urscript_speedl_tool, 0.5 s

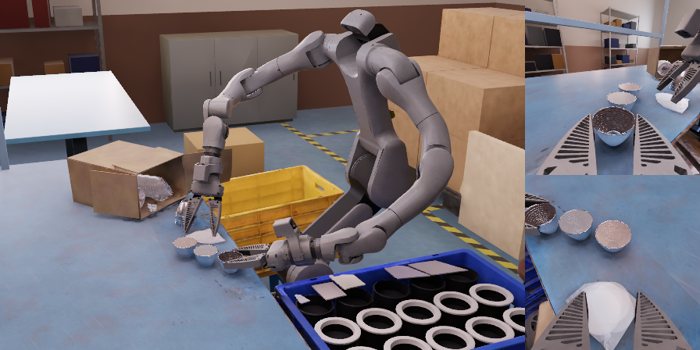R -196 829 1754, -13 87 -48, -96 0 26, 83. L -84 816 1544, -93 25 25, 26 0 96, 71. Camera 857, 0 34 94, 100 0 0

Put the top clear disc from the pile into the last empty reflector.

speedl(in_tool([0.000, 0.000, 0.000, 0.00, 0.00, 0.00]), a=5) # right
rq_move(126) # right
speedl(in_tool([0.001, 0.001, 0.001, 0.00, 0.00, 0.00]), a=5) # left
rq_move(115) # left
